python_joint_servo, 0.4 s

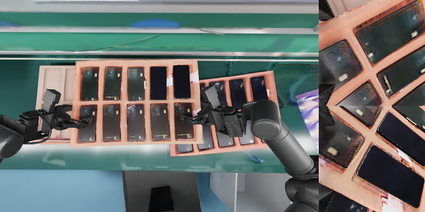R joints -14 -56 16 -121 -104 70 -33, 384 -180 145, 31 42 -86, 45 -86 -25, 108. L joints -50 76 -57 -110 80 58 -12, 414 290 140, 25 -43 -87, -56 -80 24, 108. Camera 301 -31 930, 14 -2 -99, -10 -100 0
right.servo_j([-0.252, -0.981, 0.272, -2.108, -1.817, 1.221, -0.570])
right.gripper.move(0.108)
left.servo_j([-0.868, 1.333, -0.995, -1.915, 1.395, 1.009, -0.207])
left.gripper.move(0.108)

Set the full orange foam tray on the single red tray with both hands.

right.servo_j([-0.029, -1.131, 0.054, -2.159, -1.675, 1.173, -0.227])
left.servo_j([-0.851, 1.244, -0.976, -2.035, 1.634, 1.006, 0.054])
